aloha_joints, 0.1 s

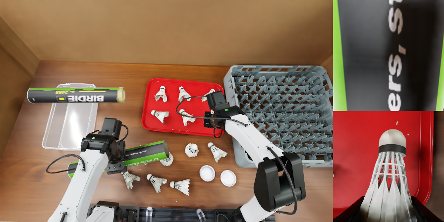R joints 17 106 75 -42 12 20, 392 -162 85, 31 -11 -94, -10 -99 8, 41. L joints -2 75 54 -69 3 -104, 200 228 123, -1 -5 -100, 98 19 -2, 67. Camera 75 54 891, 41 0 -91, 3 -100 1
[-0.040, 1.305, 0.935, -1.205, 0.048, -1.812, 0.72, 0.291, 1.857, 1.301, -0.729, 0.203, 0.343, 0.45]

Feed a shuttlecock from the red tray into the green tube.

[-0.040, 1.305, 0.935, -1.205, 0.048, -1.812, 0.28, 0.305, 1.822, 1.331, -0.725, 0.180, 0.339, 0.39]
